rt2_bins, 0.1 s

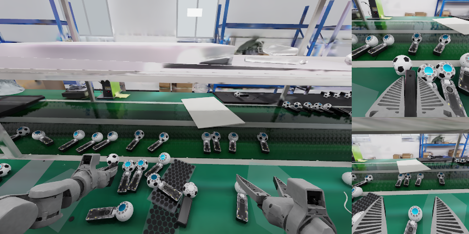R 212 -260 206, 93 -1 -38, -2 -100 -2, 119. L 347 329 78, 80 -2 -59, -2 -100 1, 29. Base. Camera -118 23 632, 87 1 -49, 2 -100 2

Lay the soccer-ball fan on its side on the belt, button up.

0 128 128 128 128 128 128 2 134 128 140 128 128 128 255 128 128 128
